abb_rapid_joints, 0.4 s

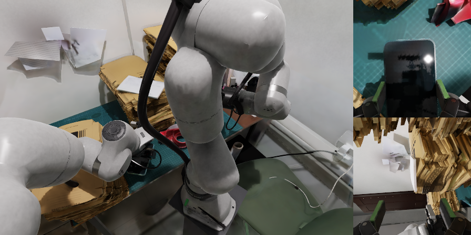R joints -130 -15 25 -160 64 71 -61, 193 -547 289, 96 27 -5, -5 -1 -100, 91. L joints -54 28 -8 -124 18 172 -13, 288 -276 54, 16 -31 -94, -88 -47 1, 82. Camera -122 4 795, 42 -55 -72, -79 -61 0
T_ROB_R: MoveAbsJ [-129.6,-14.6,25.1,-160.2,64.3,71.4,-61.4], vmax, fine, tool0;
T_ROB_R: g_MoveTo 90.8;
T_ROB_L: MoveAbsJ [-53.8,28.0,-7.6,-124.1,17.9,172.2,-13.2], vmax, fine, tool0;
T_ROB_L: g_MoveTo 81.9;

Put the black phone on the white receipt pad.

T_ROB_R: g_MoveTo 90.5;
T_ROB_L: MoveAbsJ [-49.6,20.4,-12.3,-125.8,14.7,167.1,-10.0], vmax, fine, tool0;
T_ROB_L: g_MoveTo 41.3;
